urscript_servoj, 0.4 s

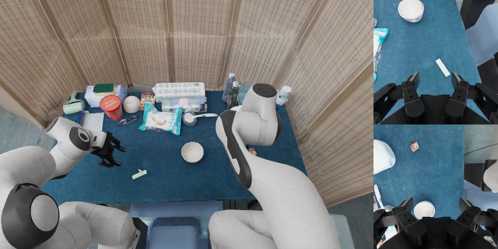R joints 0 -40 -1 -154 1 113 45, 329 -251 315, -1 3 -100, -100 2 1, 85. L joints -8 -24 32 -165 -23 129 87, 304 267 172, 0 -54 -84, -100 8 -4, 59. Camera -89 -47 1122, 52 1 -85, 3 -100 1
servoj([0.0066, -0.7058, -0.0178, -2.6821, 0.0175, 1.9726, 0.7897]) # right
rq_move(0) # right
servoj([-0.1348, -0.4254, 0.5559, -2.8722, -0.3975, 2.2535, 1.5169]) # left
rq_move(77) # left

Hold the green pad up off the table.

servoj([-0.2436, -0.2057, 0.7716, -2.8694, -0.7076, 2.2471, 1.8275]) # left
rq_move(104) # left
